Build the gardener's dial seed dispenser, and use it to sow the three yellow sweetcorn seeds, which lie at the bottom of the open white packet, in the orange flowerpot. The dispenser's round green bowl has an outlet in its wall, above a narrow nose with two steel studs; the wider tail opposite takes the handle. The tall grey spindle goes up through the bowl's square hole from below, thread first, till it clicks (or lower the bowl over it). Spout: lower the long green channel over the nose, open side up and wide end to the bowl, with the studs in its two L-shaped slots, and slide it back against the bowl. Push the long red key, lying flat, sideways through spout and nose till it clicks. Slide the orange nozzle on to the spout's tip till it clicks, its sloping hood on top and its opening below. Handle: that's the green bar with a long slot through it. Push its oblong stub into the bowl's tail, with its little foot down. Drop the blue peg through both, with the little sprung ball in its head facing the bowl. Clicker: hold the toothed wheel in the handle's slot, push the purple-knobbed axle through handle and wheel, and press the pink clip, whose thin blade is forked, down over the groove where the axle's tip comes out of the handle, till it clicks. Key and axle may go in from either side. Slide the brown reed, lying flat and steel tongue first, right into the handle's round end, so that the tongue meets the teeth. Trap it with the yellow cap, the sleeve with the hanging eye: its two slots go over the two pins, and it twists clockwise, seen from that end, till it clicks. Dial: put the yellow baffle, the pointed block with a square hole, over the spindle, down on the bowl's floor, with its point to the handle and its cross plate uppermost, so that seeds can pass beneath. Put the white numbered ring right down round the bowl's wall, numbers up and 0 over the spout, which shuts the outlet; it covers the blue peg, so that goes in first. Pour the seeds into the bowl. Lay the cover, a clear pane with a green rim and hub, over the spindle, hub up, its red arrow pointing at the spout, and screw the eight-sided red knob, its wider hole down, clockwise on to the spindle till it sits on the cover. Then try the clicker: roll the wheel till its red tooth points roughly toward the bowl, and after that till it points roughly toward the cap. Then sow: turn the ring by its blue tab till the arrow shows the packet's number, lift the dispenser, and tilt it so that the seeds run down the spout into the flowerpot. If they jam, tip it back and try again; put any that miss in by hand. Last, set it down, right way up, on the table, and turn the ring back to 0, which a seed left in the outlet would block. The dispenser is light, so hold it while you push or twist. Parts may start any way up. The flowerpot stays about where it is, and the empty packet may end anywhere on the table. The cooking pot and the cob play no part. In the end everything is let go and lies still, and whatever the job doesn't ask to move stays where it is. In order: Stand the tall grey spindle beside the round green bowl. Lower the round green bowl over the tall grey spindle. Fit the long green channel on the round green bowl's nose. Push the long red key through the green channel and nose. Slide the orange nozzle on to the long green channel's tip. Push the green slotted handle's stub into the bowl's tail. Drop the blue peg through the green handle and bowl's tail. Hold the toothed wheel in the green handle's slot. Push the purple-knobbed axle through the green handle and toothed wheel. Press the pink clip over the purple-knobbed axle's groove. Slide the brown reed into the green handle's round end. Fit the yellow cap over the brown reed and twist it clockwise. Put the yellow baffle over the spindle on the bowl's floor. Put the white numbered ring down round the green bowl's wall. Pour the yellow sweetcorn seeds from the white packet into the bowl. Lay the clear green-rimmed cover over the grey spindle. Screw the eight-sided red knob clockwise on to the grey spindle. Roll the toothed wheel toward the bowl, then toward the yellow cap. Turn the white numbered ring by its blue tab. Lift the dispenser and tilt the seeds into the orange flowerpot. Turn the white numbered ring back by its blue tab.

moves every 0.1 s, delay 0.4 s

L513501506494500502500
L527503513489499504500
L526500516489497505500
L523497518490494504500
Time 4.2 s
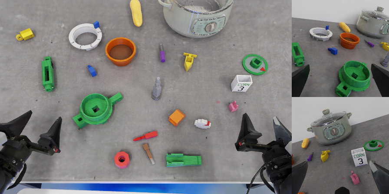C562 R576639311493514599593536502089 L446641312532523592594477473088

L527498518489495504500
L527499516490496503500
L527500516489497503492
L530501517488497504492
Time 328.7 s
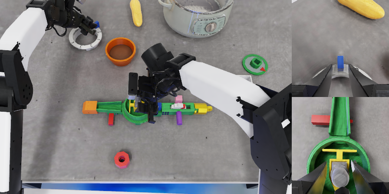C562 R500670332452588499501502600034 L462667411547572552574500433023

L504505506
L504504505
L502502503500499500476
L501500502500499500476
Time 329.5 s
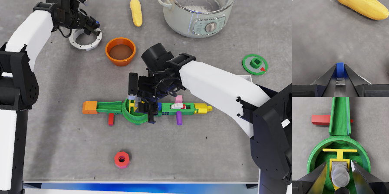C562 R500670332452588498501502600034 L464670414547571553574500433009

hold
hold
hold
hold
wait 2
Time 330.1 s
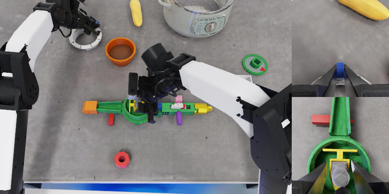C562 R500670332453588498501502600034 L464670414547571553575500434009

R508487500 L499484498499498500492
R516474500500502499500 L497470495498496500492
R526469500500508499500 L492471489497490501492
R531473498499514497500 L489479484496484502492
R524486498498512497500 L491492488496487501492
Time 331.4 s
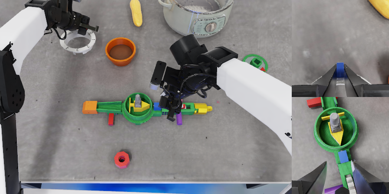C562 R519655329459591510531504595034 L456661403524579556593498464009

R533488498500522499500 L483497481501477502492
R533488497501522499500 L483497481502476502492
R533489497501523499500 L483497481503476502492
R533488497502522500500 L482497481504476502492
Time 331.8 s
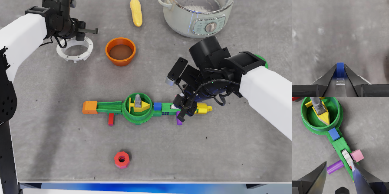C562 R531651327466592519555503584034 L451662396506582557600499491009

R533488498502522500500 L481497481505477502491
R533488497502522500500 L481496481505477502491
R532488497503522501500 L482496481506477502491
R531489497503521501500 L483497481506478502492
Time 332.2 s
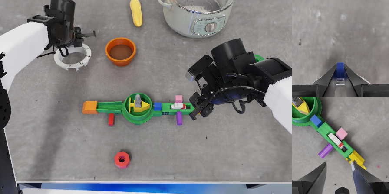C562 R541647325472592527573502569034 L446662389490582557599501515009

R521492499503514501500 L487497487505484502492
R510497500501507500500 L487498488505485503492
R504499501501503500500 L487498487505485503491
R502498501 L487499486505486503491
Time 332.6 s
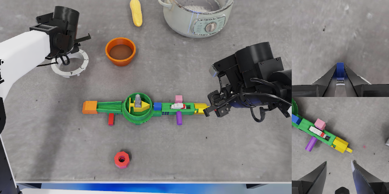C562 R554642323481591536590501544034 L439662381471578555590502544009

R502498502 L490497491504491502491
R502498502 L492500494503493502491
R502498502 L494502496503495502491
R502498502 L494504495502495502491
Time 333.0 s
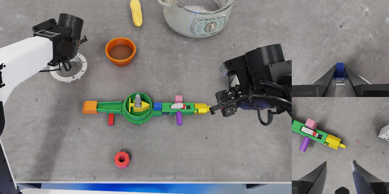C562 R558642322483591538593502537034 L435663377460575553580501560009

R502498502 L494504495502495502491
R501498502 L493504496502495502491
R501498501 L494505496502496503491
L494503496501497503491
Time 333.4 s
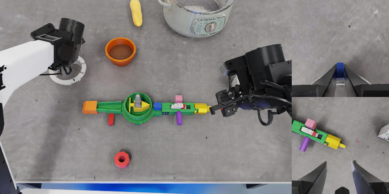C562 R558642322483591538593502536034 L434664375456573552576500565009

L495500497501498502491
L496497498
L496497499
L496497499
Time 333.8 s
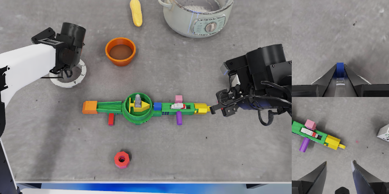C562 R558641322483590539593502536034 L433667374453572551573499568009

L496497498
L496497499
L496497499
L496497498
L496497498
L496497499
L496497499
L496497498
L496496499
L496500499
L496503498
L496505498
L496504498
L496503499
L496504499
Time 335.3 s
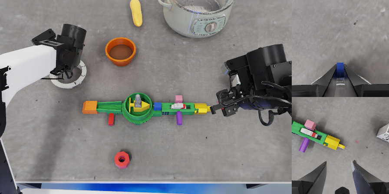C562 R558641322484590539593501536034 L433667374453572551573499569009

L496503498
L496501498
L496501497
L496501497
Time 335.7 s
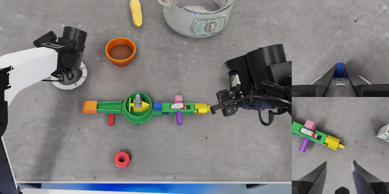C562 R558641322484590540593501536034 L433670374453572551573499569009

L496501497
L497501497
L497501497
L497501497
L497501497
L497501497
L497501497
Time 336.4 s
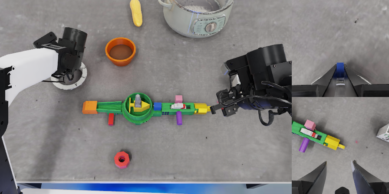C562 R558641322484590540593501536034 L432670374452571552572498569009

L498501498
L498501499
L499501499
hold
L499501499
hold
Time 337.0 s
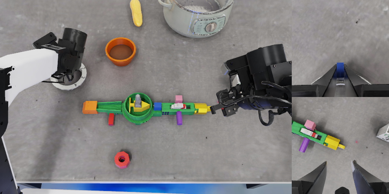C562 R558641322484590540593501536034 L432670373452571552572499569009

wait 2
L499501499500500501514
L499501499500500500512
L500500500500500500509
L502498502
L502498502
L502498502
L510488495
L517478488
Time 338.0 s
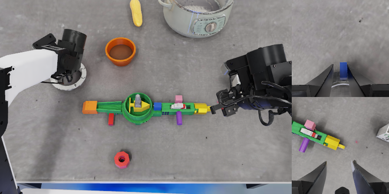C562 R558641322484590540593501536034 L431670373451571550572501570019

L517474490496501493500
L510478494491500489500
L504486498488500485500
L502491499487500485500
L501495501486501485500
L501496501486501485500
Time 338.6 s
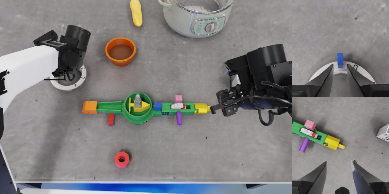C562 R558641322484590540593501536034 L435664369454575547572501569019

L501495502486501485500
L501495502486502485500
L500495502486502485500
L500496501486502485500
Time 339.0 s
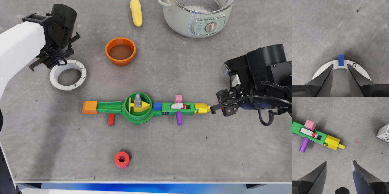C562 R558641322484590540593501536034 L434661370468589533571500570019

L501495501486502485500
L501495500486503485500
L502497498491503491500
L503499496495502496500
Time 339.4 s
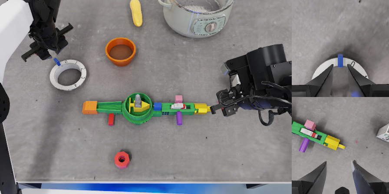C562 R558641322484590540593501536034 L433660371485598516570499571019

L505498498
L505498501
L505498502
L505498503
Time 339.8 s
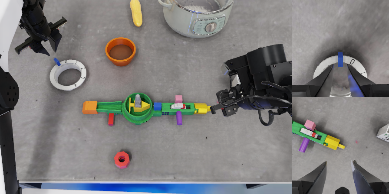C562 R558641322484590540593501536034 L432659372499600502571500571019

L504498503
L504498503
L504498502
L504498502
